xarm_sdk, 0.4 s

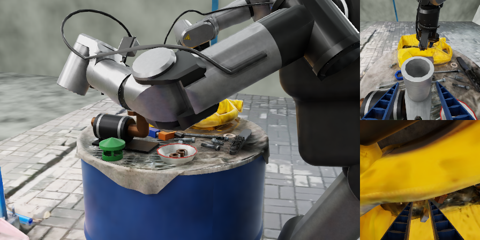R 442 -317 37, -6 -25 -97, 98 -19 -1, 28. L 473 22 173, 8 -92 -37, -100 -8 0, 67. Camera -121 973 430, 42 -86 -29, -90 -44 0
right.set_servo_cartesian([442.2, -317.3, 36.7, -179.6, 14.8, 78.9])
right.set_gripper_position(240)
left.set_servo_cartesian([473.2, 22.2, 172.8, -179.9, -68.0, -85.2])
left.set_gripper_position(561)

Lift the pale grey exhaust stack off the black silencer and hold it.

right.set_servo_cartesian([439.6, -309.2, 97.1, -180.5, 13.9, 87.6])
right.set_gripper_position(244)
left.set_servo_cartesian([473.2, 10.8, 169.2, -179.8, -68.1, -85.4])
left.set_gripper_position(229)
